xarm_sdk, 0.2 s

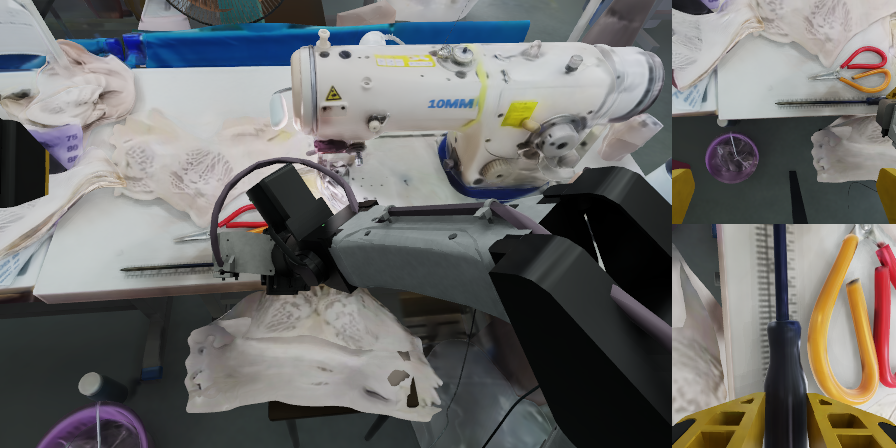R 342 50 25, 39 38 -84, 91 -5 40, 19. L 278 267 308, 49 -2 -87, -3 -100 1, 94. Camera 53 2 554, 55 -9 -83, -9 -99 4
right.set_servo_cartesian([342.2, 50.1, 25.0, 154.5, -21.4, 96.8])
right.set_gripper_position(169)
left.set_servo_cartesian([278.4, 266.9, 307.6, 179.3, -29.1, -1.4])
left.set_gripper_position(850)

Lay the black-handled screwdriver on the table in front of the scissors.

right.set_servo_cartesian([344.5, 59.6, 19.7, 155.3, -22.5, 98.5])
right.set_gripper_position(50)
left.set_servo_cartesian([278.4, 266.8, 307.8, 179.3, -29.2, -1.4])
